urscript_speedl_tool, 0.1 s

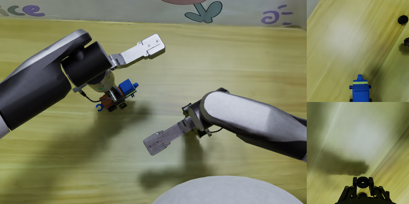R 100 1045 253, -8 99 13, -51 -15 85, 24. L -93 986 316, 15 98 8, 51 0 -86, 30. Camera 1087, 0 96 29, 100 0 0

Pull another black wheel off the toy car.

speedl(in_tool([-0.055, 0.025, 0.066, 0.16, -0.03, 0.01]), a=5) # right
rq_move(188) # right
speedl(in_tool([0.000, 0.000, 0.000, 0.00, 0.00, 0.00]), a=5) # left
rq_move(162) # left
